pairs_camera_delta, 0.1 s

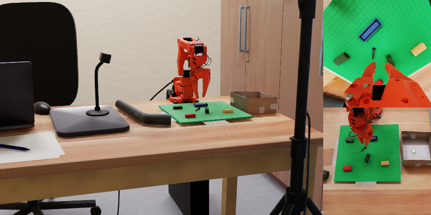R 128 -46 1442, 5 100 3, 91 -3 -41, 16. Camera 352, 0 -97 -24

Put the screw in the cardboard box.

position x=-8 y=+21 z=+7 rotation rx=-1.1 ry=+4.0 rz=+0.2 grip=-1
